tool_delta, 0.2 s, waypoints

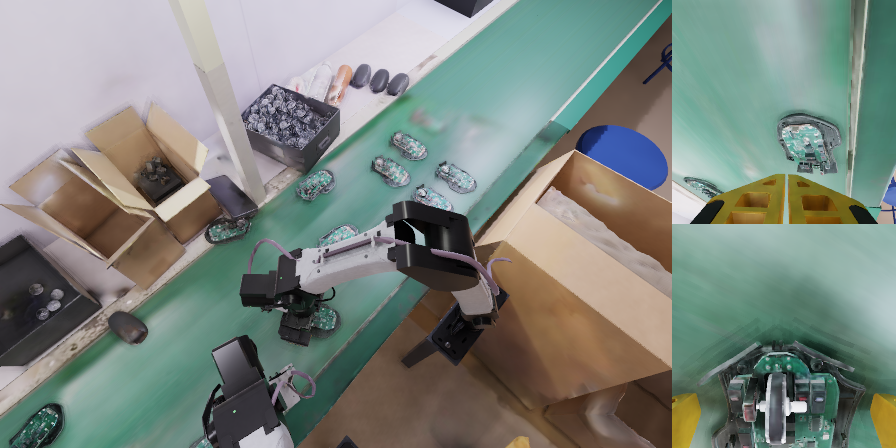R -67 798 198, 1 100 0, 26 0 97, 87. L -174 706 -13, -39 91 -11, 55 14 -83, 0. Camera 811, 0 88 47, 100 0 0

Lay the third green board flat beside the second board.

R500499497500501501495 L500500500500500500500
